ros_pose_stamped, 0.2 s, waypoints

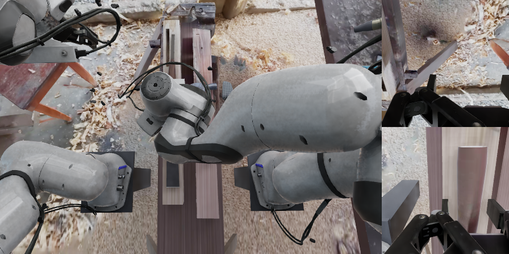R 166 67 110, -2 0 -100, 0 -100 0, 58. L 370 329 292, 18 0 -98, 0 100 0, 89. Camera -11 -13 888, 21 1 -98, -1 -100 -1
right_pose: {position: {x: 0.1658, y: 0.0672, z: 0.1101}, orientation: {x: -1.000, y: 0.000, z: 0.011, w: 0.000}}
right_gripper: {position: 0.0576}
left_pose: {position: {x: 0.3701, y: 0.3295, z: 0.2923}, orientation: {x: 0.000, y: 0.996, z: 0.000, w: 0.090}}
left_gripper: {position: 0.0888}

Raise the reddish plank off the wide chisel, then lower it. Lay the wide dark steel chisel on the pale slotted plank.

right_pose: {position: {x: 0.1642, y: 0.0662, z: 0.1239}, orientation: {x: -1.000, y: 0.000, z: 0.012, w: -0.004}}
right_gripper: {position: 0.0575}
left_pose: {position: {x: 0.3699, y: 0.3293, z: 0.2922}, orientation: {x: -0.001, y: 0.996, z: 0.000, w: 0.090}}
left_gripper: {position: 0.0887}
